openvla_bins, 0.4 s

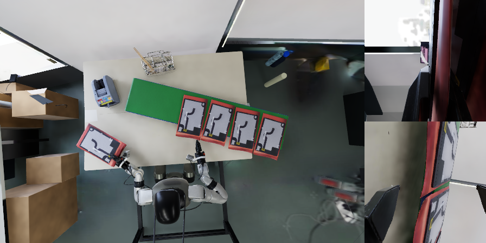R 97 146 1078, -19 -89 42, -7 -41 -91, 83. L -462 216 1067, -83 -56 8, 5 7 100, 7. Camera 1199, 0 -6 -100

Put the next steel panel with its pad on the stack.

128 128 128 128 128 128 255 129 128 128 128 128 129 0
